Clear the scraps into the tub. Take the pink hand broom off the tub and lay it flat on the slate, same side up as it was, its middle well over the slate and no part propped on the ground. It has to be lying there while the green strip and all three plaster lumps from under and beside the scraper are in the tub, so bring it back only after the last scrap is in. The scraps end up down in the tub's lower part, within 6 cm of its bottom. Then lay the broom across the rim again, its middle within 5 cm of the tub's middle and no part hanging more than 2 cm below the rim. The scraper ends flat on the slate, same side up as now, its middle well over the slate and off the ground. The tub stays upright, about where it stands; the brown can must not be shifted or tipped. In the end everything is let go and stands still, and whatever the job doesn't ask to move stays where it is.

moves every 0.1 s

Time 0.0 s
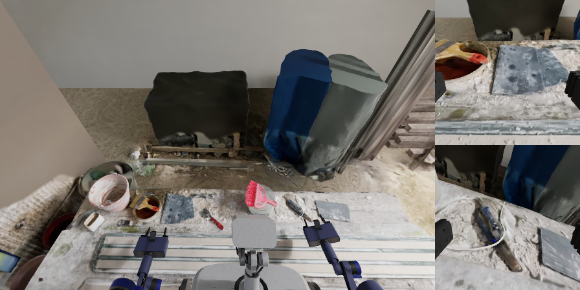C549 R628792373501533594595471509083e645780219 L412790357500537593600502499082e413770202

L503501501499502501500
L503506499497504503500
L510508502496509507500
L516510504495513509500
L523512506493519512500
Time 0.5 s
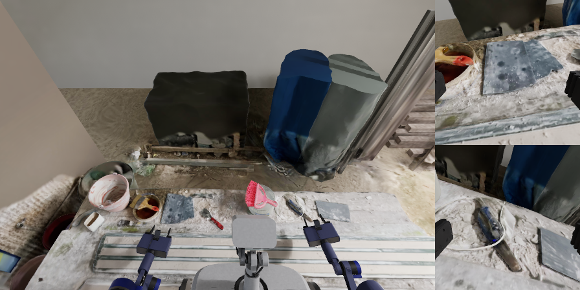C549 R628792373501533594595471509083e646780219 L419793359511543590598512482082e399770208

L528513507492522515500
L530513509492524517500
L530512510492524516500
L529511510492524517500
L529511511492524517500
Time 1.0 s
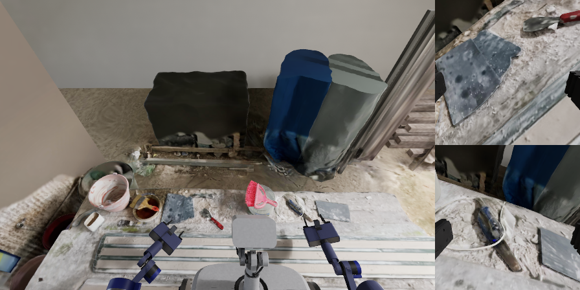C549 R628792373501533594595471509083e646780219 L439798363534561572572532438082e366769240

L529510512493524516500
L529510513493524516500
L531508514493524516500
L531507514493524516500
L530508514493523515500
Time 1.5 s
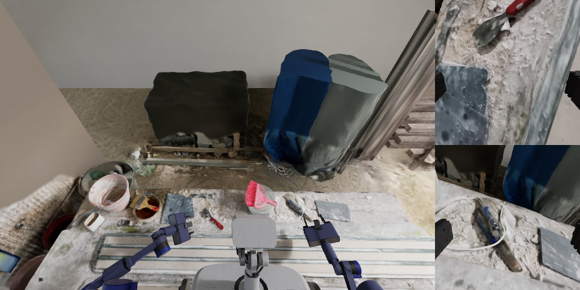C549 R628792373501533594595471509083e646780219 L457804368540580544524537410082e363766282

L531507513492523515500
L531507513492524515500
L532507513493524515500
L533508512492524516500
L533507512492524515500
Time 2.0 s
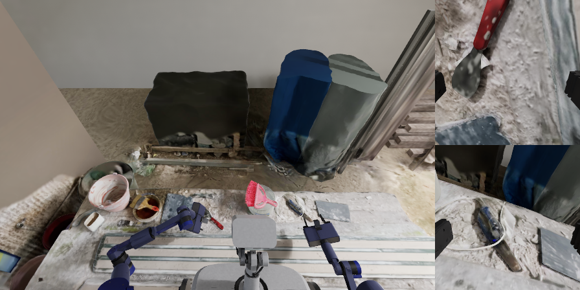C549 R628792373501533594595471509083e646780219 L475810374527595515471523407082e383760317

L532506513493523515500
L532507510492523515500
L527506508493519512500
L522504507495515509500
L514504504496510506500
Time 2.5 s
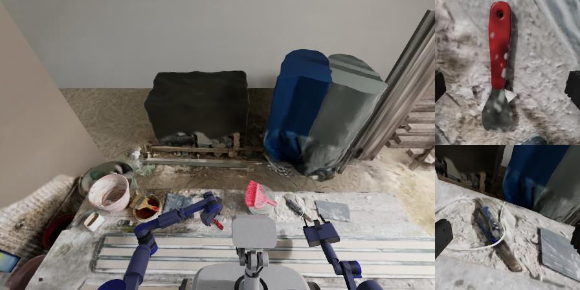C549 R628792373501533594595471509083e646780219 L490813378507600499436504423082e409751336

L509502502497506504500
L503501500498502502500
hold
L499502498
L499502498
L498501498
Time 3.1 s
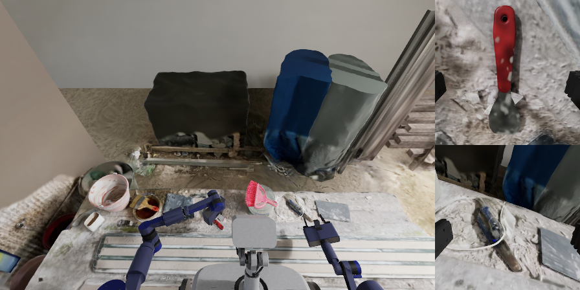C549 R628792373501533594595471509083e646780219 L491813379504600498434501425082e414749338

hold
hold
hold
L500506500500500500460
L500511501500501500460
L501521502500501500473
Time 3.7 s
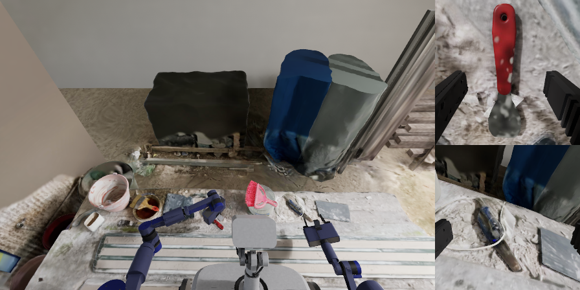C549 R628792373501533594595471509083e646780219 L491816380504600497433500426049e414750337

L501531502500500500490
L500530501
L500523499
L501517499
L501512499
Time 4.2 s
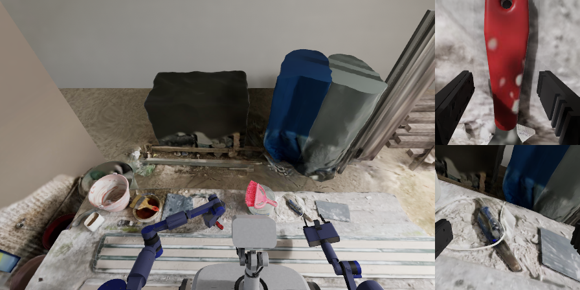C549 R628792373501533594595471509083e646780219 L492829380504600497433500426043e416754334

L500505500500500500460
L500501500500500500460
L500500500500500500471
L500500500500500500478
L500500500500500500478
L500500500500500500478
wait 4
R496499502499497500500 L500495500
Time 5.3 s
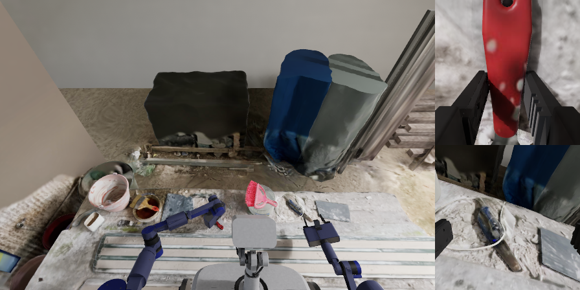C549 R628792373500533594595471510083e648779221 L491829380504600497433500426022e415754334

R491497505498495500500 L500490500
R481493511495489500500 L496478499
R473491515493483501500 L492469497
R464487520491477500500 L474474491500489500490
R457485524488473500500 L459482483500477500490
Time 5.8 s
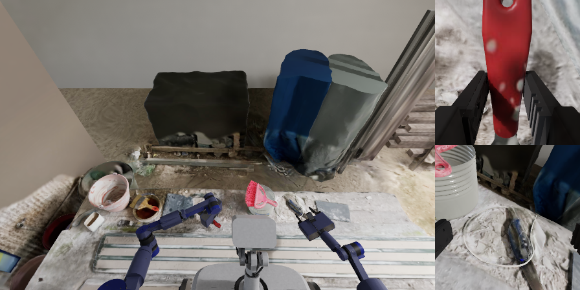C549 R613788381472545585588477541083e672772243 L485818377504600497443500418022e408754333

R452482528488472500500 L448492478500474500490
R449483529489473501500 L444497476500475500490
R453489526489473501500 L443498477500475500490
R457495523488473501500 L443498476500474500490
R470502517490478502500 L444499475499474500490
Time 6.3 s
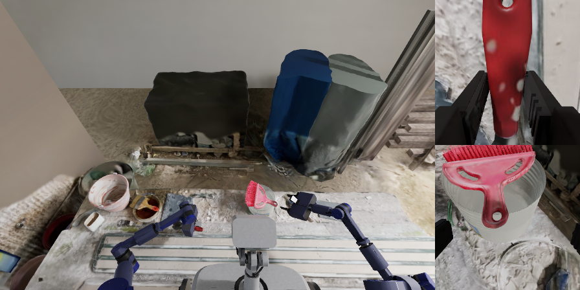C549 R590784394437560549556491582083e682760285 L455815365506600500489500401022e382761316

R479507511492482502500 L444499475499475500490
R485506506494488501500 L443498476500475500490
R489505504497493501500 L443498475500474500490
R495504502499497500500 L444499476499475501490
L446498476499476501490
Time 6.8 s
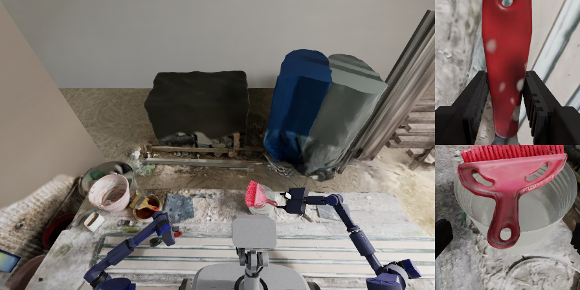C549 R584788397429562533542499591083e675761296 L425814353505600502537500407022e362763293

L455499480500479500490
L464500483500483500490
L476499488500489500490
L485500493500494500490
L493500497
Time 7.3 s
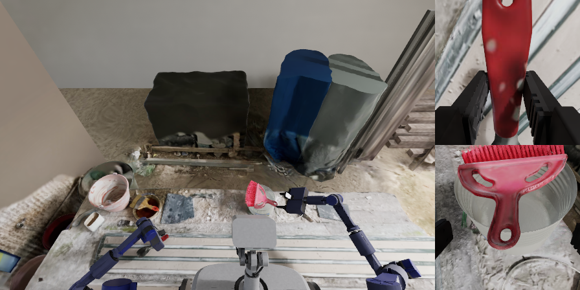C549 R584788397429562533542499591083e675761297 L411813347505600503557500418022e353760279

hold
hold
hold
R499504499500500500488
R498508498500500501487
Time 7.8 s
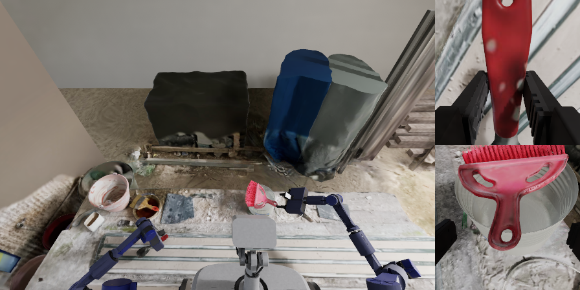C549 R584788396429562533542499591075e674761296 L410813347505600503557500418022e353760279

R495516497500501501493
R492523496
R492520499
R493515502
R494509503
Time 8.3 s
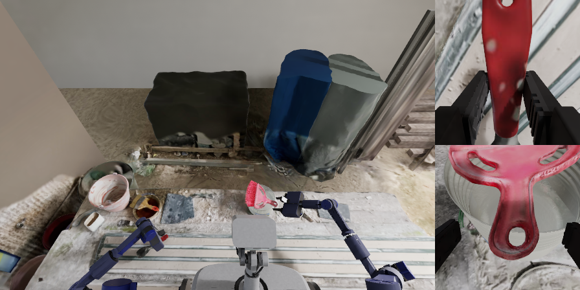C549 R580797396429562533542500591071e671765294 L410813347505600503557500418022e353760279

R494505502
R497502501500500500460
R499500501500500500460
R500500500500500500460
R500500500500500500460
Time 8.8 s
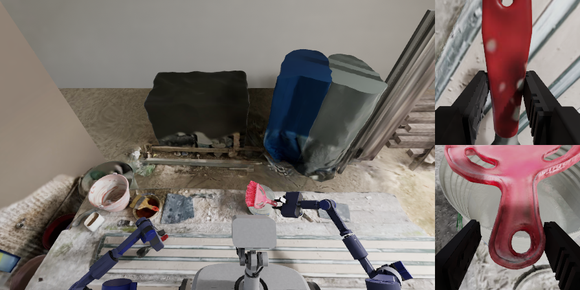C549 R579798396429562533542500591042e670766295 L410813347505600503557500418022e353760279

R500500500500500500460
R500500500500500500460
R500500500500500500460
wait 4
R500494500
R500489500
R494478501
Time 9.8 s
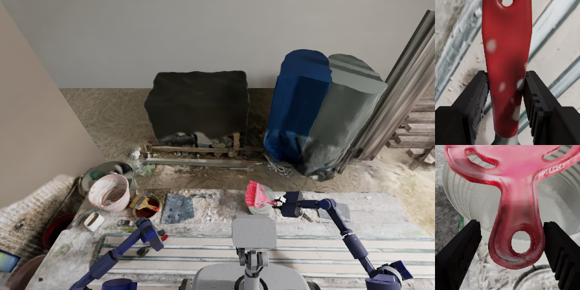C549 R578796396429562533542500591042e669766296 L410813347505600503557500418022e353760279

R488468501
R466476502501502500490
R447491502501503499490
R437496501501502500490
R436497502500503500490
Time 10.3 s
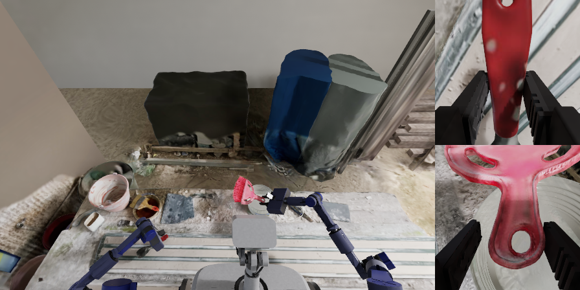C549 R556788398431563537547500588042e656768304 L410813347505600503557500418022e353760279

R437500500500503500490
R435501498501502500490
R436504497500503500490
R437507495500503500490
R437511492501503500490
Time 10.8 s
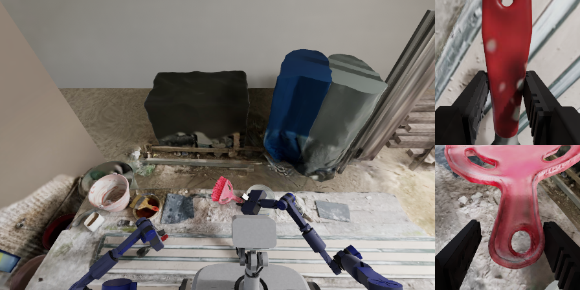C549 R522791397434563541552499585041e629773309 L410813347505600503557500418022e353760279

R438513490501503501490
R440517487500503501490
R440519485500503500490
R441521484500503500490
R441522483500503500490
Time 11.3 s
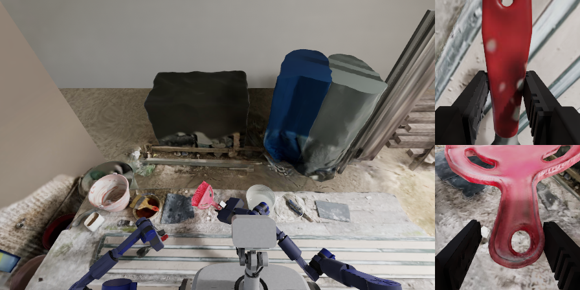C549 R491801392437562546558499582041e602776303 L410813347505600503557500418022e353760279

R443522482500502500490
R443521482500502501490
R443523483500503500490
R442523483500503500490
R452525485500502501490
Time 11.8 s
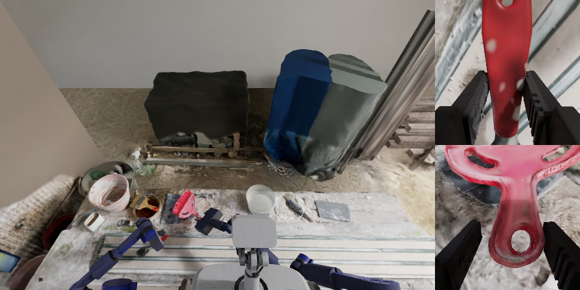C549 R461815383439562549562498579041e578771296 L410813347505600503557500418022e353760279

R462529488500502500490
R479525495
R492521498
R500516501
R501512500e503498507
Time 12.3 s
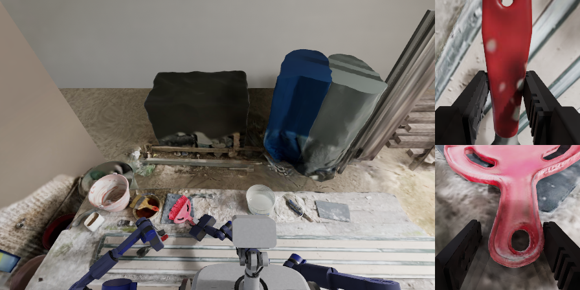C549 R454827381440563550563498578041e569766295 L410813347505600503557500418022e353760279

R500506499500500500521e503499506
R500500500500500500521
R500500500500500500516
hold
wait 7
R501495500499499499500
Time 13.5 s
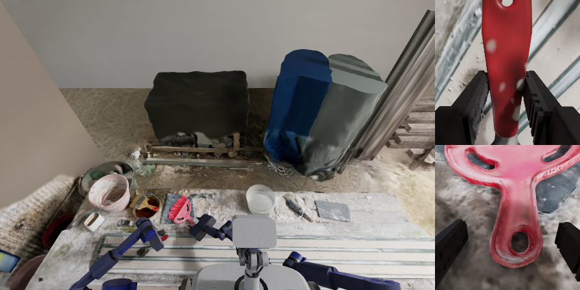C549 R454828381440563550563499578061e570765298 L410813347505600503557500418022e353760279

R502489499499497498500
R510478501497493494500
R517472502495490491500
R534479512494487489500
R549489523494485487500
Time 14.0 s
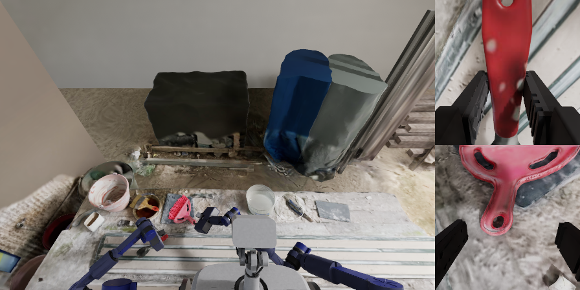C549 R465818384443575533547497588061e577763308 L410813347505600503557500418022e353760279

R553494528494486487500
R555498528493487487500
R546498524494489489500
R538498520496491491500
R525499513497494494500
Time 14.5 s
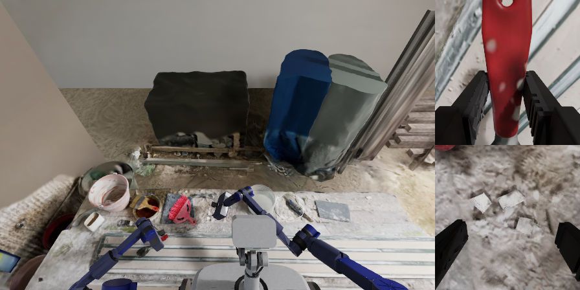C549 R490817395455588513526499597061e585753324 L410813347505600503557500418022e353760279

R515499509498497497500
R506500503
R502499501
hold
hold
hold
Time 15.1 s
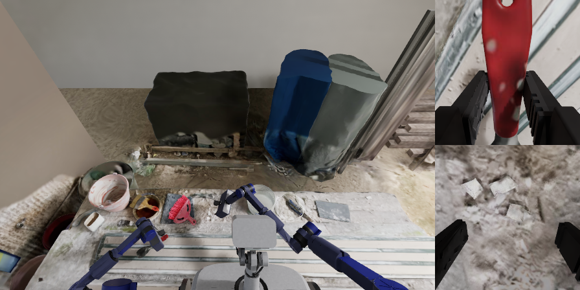C549 R493817397456589511524500597061e585750326 L410813347505600503557500418022e353760279

R496505502500502499473
R493509503500504499473
R489518505500506499485
R485525508500508498500
R489520504500505499500
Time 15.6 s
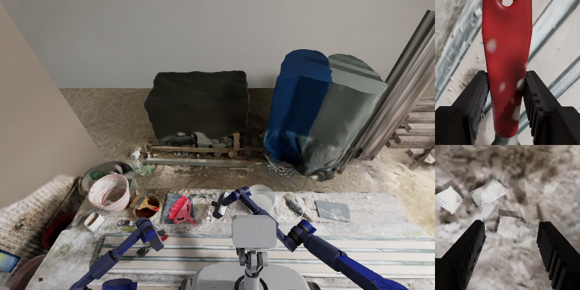C549 R488825399460590515533499594036e578745326 L410813347505600503557500418022e353760279

R495513500
R499511500
R500508501
R500506500
R500505500
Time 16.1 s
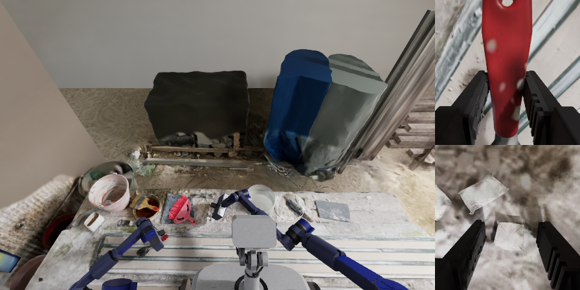C549 R488830400460590515534499594035e575742326 L410813347505600503557500418022e353760279

R499502500500500500465
R499500500500500500465
R500501500500500500478
R500500500500500500481
R500500500500500500481
R500500500500500500481
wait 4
R500495500
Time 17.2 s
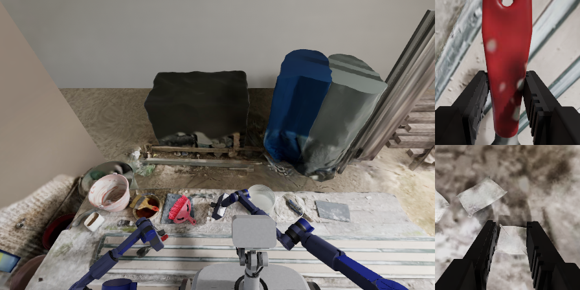C549 R487829400459590515534499594020e575741327 L410813347505600503557500418022e353760279

R500489500
R507478501500500498490
R512468502501500497490
R529464505503501494490
R543464506503501491490
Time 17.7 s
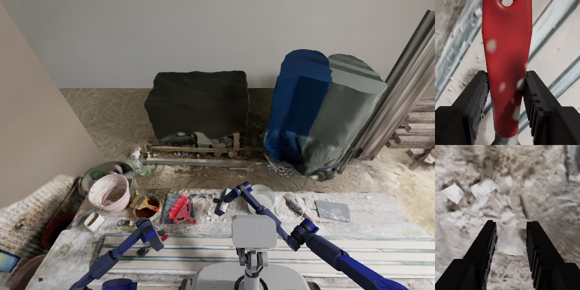C549 R496815401466592517535495593020e584746328 L410813347505600503557500418022e353760279

R548463508504501490490
R551464508504502490490
R552464509504501490490
R552465509504501490490
R554470513504502490490
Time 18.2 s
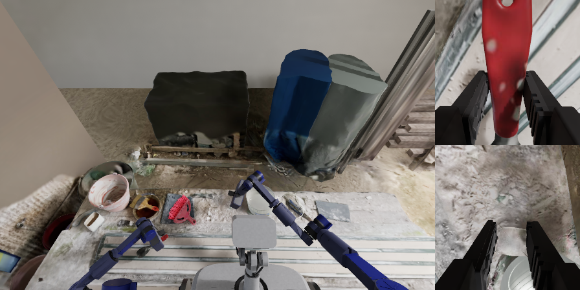C549 R523796405484596524535483592020e600747333 L410813347505600503557500418022e353760279

R557475516504502489490e525496509
R559482519505502489490e525497507
R558488520505502489490
R558498522504502489490
R558506523504502488490
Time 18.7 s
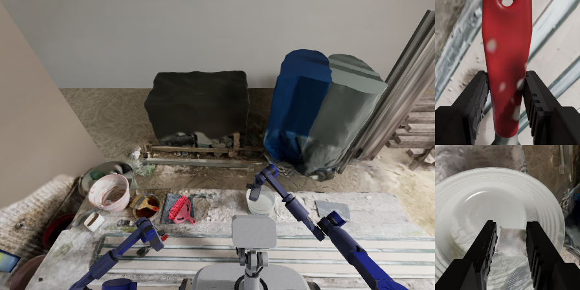C549 R554790414505595532533468589020e614746336 L410813347505600503557500418022e353760279

R541529516503501493490
R522550509
R510554501
R502546499e494518487
R500536499e492514489
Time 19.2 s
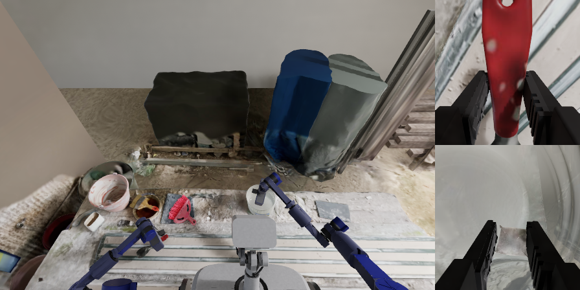C549 R563812418510594534532465588020e618752332 L410813347505600503557500418022e353760279

R499530499
R500521500
R500515499
R500507499500500499520
R500502500500500499520
